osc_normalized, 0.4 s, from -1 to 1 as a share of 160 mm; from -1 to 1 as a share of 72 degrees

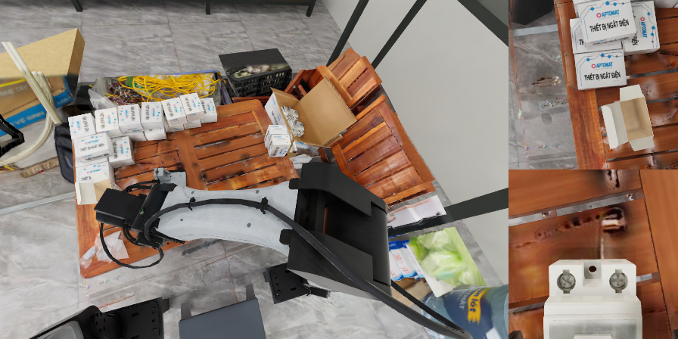R 217 64 32, 37 -3 -93, -7 -100 0, 60. L 276 277 306, 48 -1 -88, 0 -100 1, 98. Camera 47 -5 583, 40 -24 -88, -24 -96 15

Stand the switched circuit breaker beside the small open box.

[-0.003, -0.009, -0.011, -0.002, 0.000, -0.001, 1.00, 0.000, 0.000, 0.000, 0.000, 0.000, 0.000, -1.00]
